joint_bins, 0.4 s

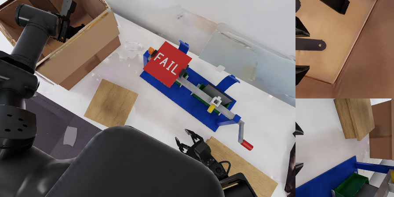R joints 21 -54 38 -109 -14 0 18, 235 -112 115, 32 75 -57, 92 -39 0, 48. L joints -21 45 -10 -52 28 57 -36, 436 519 90, 36 -25 -90, 6 -96 29, 50. Camera 159 20 966, 17 9 -98, 47 -88 0

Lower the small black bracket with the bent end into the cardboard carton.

128 128 128 128 128 128 128 117 164 161 168 47 159 185 137 120
